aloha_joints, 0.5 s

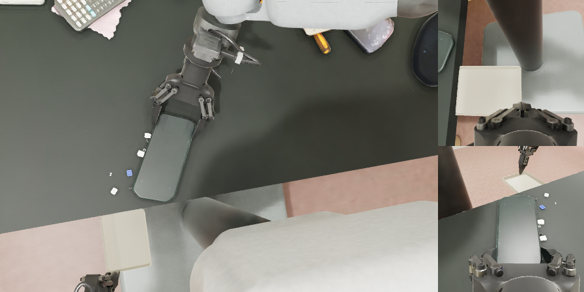R joints 7 77 -87 70 29 20 -62, 240 97 11, -63 30 -72, 44 90 0, 79. L joints 142 -59 -41 -121 51 -8 28, -26 251 -24, 17 -34 -92, -98 1 -18, 2. Camera 172 188 859, 2 -20 -98, -15 -97 20
[2.484, -1.022, -0.711, -2.112, 0.899, -0.147, 0.489, 0.02, 0.125, 1.349, -1.513, 1.227, 0.501, 0.345, -1.085, 0.88]

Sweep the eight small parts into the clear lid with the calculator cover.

[2.484, -1.022, -0.711, -2.114, 0.899, -0.146, 0.489, 0.00, 0.102, 1.306, -1.445, 1.300, 0.500, 0.227, -1.048, 0.42]
